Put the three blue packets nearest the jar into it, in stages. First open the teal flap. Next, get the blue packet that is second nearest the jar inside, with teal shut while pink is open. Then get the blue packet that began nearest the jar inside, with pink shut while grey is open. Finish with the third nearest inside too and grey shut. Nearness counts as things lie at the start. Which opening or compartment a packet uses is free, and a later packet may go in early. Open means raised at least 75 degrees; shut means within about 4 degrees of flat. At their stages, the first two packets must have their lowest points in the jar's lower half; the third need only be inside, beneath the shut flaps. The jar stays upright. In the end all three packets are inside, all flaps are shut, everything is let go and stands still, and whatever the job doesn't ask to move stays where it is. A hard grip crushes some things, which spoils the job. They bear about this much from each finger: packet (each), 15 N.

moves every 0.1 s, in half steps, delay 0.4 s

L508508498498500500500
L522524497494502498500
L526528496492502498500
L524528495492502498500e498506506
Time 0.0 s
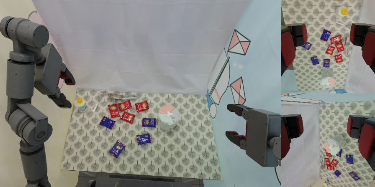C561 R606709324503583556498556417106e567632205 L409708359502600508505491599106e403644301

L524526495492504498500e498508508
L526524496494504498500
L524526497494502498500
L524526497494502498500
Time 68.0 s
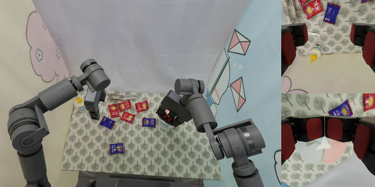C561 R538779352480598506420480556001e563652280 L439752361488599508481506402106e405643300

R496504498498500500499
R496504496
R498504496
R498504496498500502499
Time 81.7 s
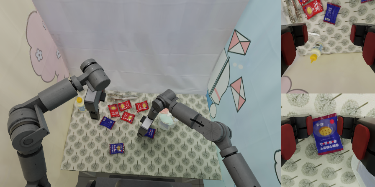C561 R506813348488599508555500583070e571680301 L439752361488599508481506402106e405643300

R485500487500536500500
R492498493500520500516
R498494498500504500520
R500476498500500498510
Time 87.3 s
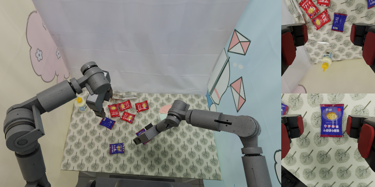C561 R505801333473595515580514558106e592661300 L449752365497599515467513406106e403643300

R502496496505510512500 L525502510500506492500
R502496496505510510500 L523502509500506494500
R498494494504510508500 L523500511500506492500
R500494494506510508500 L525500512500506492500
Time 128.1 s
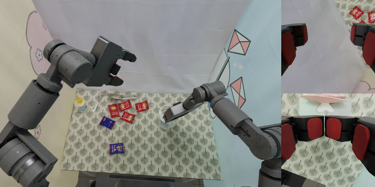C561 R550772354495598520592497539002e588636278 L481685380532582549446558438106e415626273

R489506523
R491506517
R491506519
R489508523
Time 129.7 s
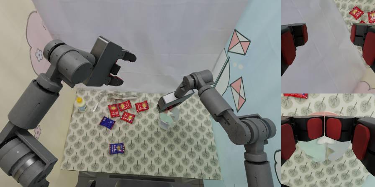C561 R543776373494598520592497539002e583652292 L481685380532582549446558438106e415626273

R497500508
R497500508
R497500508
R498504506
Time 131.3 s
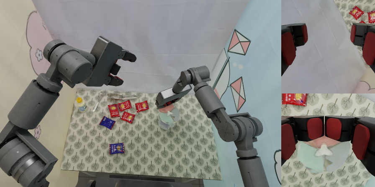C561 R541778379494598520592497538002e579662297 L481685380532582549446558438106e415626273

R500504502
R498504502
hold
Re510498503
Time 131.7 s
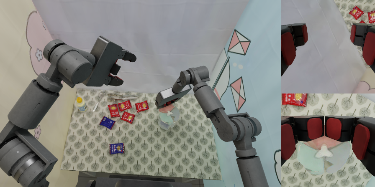C561 R541779380494598520592497538002e579663297 L481685380532582549446558438106e415626273

Re510498503
R504500500
hold
hold
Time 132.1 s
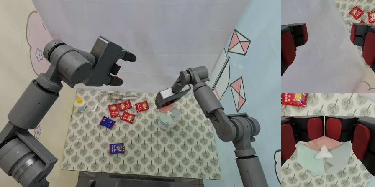C561 R540779380495598520592497539002e579664297 L481685380532582549446558438106e415626273

hold
hold
hold
hold
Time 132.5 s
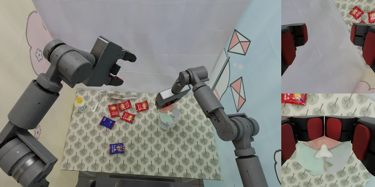C561 R540780380495598520592497539002e579664298 L481685380532582549446558438106e415626273

R500502500
R500504500
R500506500
R500504500
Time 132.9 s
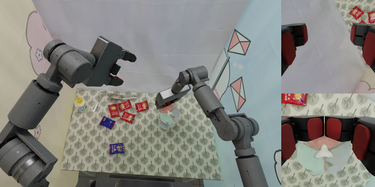C561 R540779380495598520592497539002e579664298 L481685380532582549446558438106e415626273

R500504500
R500504500
R500500500
R500500500
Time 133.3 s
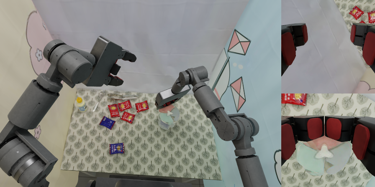C561 R540780380495598520592497539002e580664298 L481685380532582549446558438106e415626273

hold
hold
R500486500
R500470500
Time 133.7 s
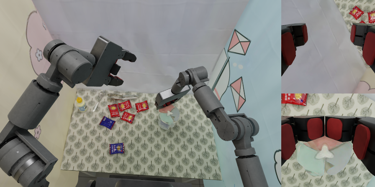C561 R540780380495598520592497539002e580664298 L481685380532582549446558438106e415626273

R500440500500500500540
R500414500500500500540
R498444498500500500540
R498488496500500500540
R500502500500500500540
R500500502500500500529
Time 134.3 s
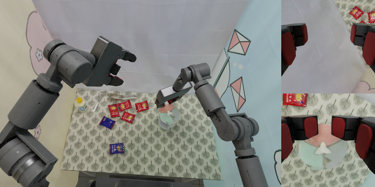C561 R541772380495598520592497538027e579663297 L481685380532582549446558438106e415626273

R500500500500500500518
R500500500500498500505
hold
hold
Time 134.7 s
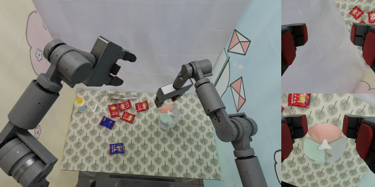C561 R540767380495598520592497538095e578663297 L481685380532582549446558438106e415626273

hold
hold
hold
hold
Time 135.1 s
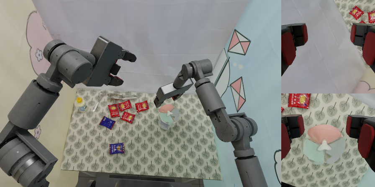C561 R540767380495598520592497539106e578663297 L481685380532582549446558438106e415626273

hold
hold
hold
hold
hold
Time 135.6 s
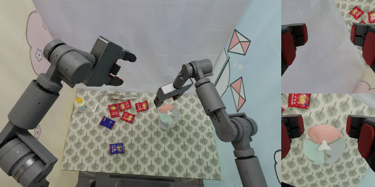C561 R540767380495598520592497539105e578663297 L481685380532582549446558438106e415626273

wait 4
R506494502508514498500
R512486505516530493500
R520486507516530493500
R523488513516524495500
R521488511516518497500
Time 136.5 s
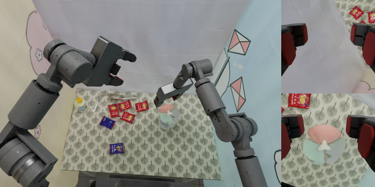C561 R541767379495598521593497537106e578661296 L481685380532582549446558438106e415626273

R522492507512516497500
R525490510512514497500
R527490510512514495500
R527490508512514495500
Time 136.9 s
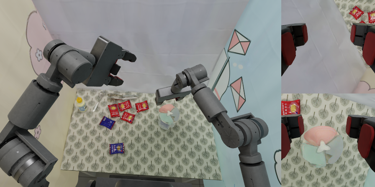C561 R544765381504595531598490518105e576651289 L481685380532582549446558438106e415626273

R516494507510508497500e507486492
R516494505508504500500e514486493
R525492508510506497500
R529492508510508495500
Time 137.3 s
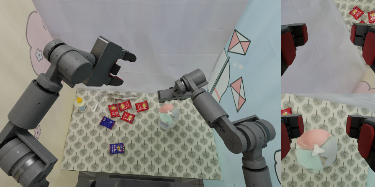C561 R550763382511592538599486506106e576646284 L481685380532582549446558438106e415626273

R527492508510506497500
R524492507510506497500e507486488
R526492504510504495500
R528494504510500495500
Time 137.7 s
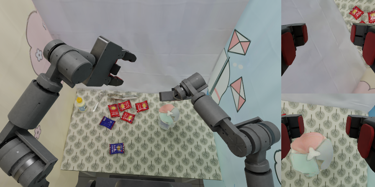C561 R554762384514589544599484500106e576643281 L481685380532582549446558438106e415626273

R526492504510498497500
R528492506508500498500
R526492504508500496500
R526494502510496495500
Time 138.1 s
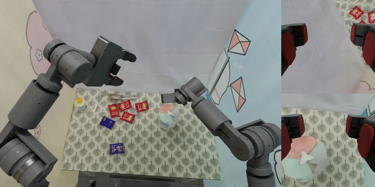C561 R559761384518585549598481496106e576640277 L481685380532582549446558438106e415626273

R526494502510492495500e517482485
R526492502508492496500e521484487
R526494500508492496500
R524494501508494496500
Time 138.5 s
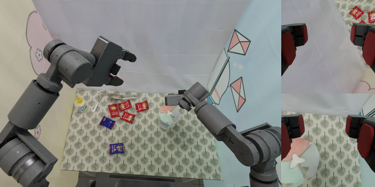C561 R565760385520581554598479496105e577637273 L481685380532582549446558438106e415626273

R524494499508488494500
R526494496508482494500
R528494496510480493500
R520494499508486496500
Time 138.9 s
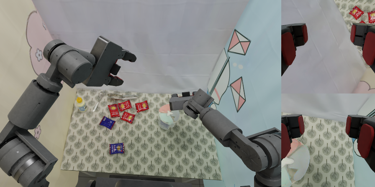C561 R571759385519577560597476500106e579633269 L481685380532582549446558438106e415626273

R520496495506480494500e513488481
R523498491507470492500e510486473
R514498493506478494500
R503498492504476494500
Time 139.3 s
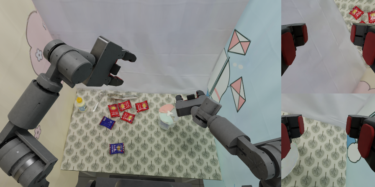C561 R577758384516573567595471509106e580630264 L481685380532582549446558438106e415626273

R509500487505468492500
R509504481503464492500
R503504480503462492500
R499508480502462492500
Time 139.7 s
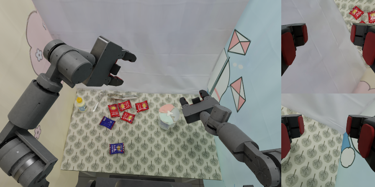C561 R580758382507569572591465524105e581628260 L481685380532582549446558438106e415626273

R497508480499462490500e559492520
R497506488500480494500e559488512
R495506488498484498500
R493508486498478496500
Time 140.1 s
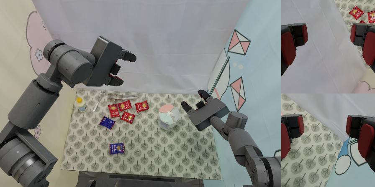C561 R581759378492567573579459546106e578628258 L481685380532582549446558438106e415626273

R493508484498478494500
R493504490498488496500
R494504492498490496500
R494506492496488496500
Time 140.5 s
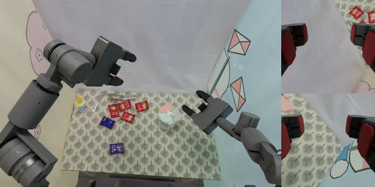C561 R580759376482568571567456560106e587627260 L481685380532582549446558438106e415626273

R493508490496488496500
R493508490496488496500
R494506492496490498500
R494506492496492498500
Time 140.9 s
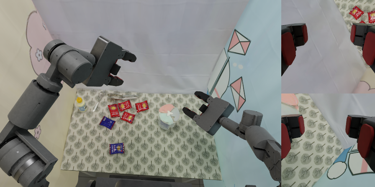C561 R580761374477570568558454567105e591627261 L481685380532582549446558438106e415626273

R494506494496494498500
R494504494496496498500
R496504494496496496500
R496504496496496496500
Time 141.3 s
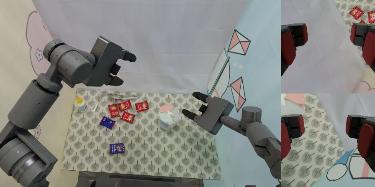C561 R578762372474573564552455573106e591627262 L481685380532582549446558438106e415626273

R496504496498496498500
R498504496498496500500
R498504498496498498500
R498504498
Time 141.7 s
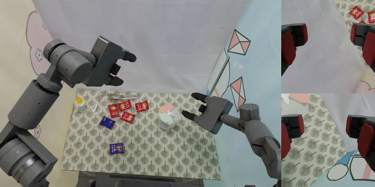C561 R577763371473575561549456576106e589628263 L481685380532582549446558438106e415626273

R496504496496498498500
R496504496496498498500
R496504498496498498500
R498504496496500498500
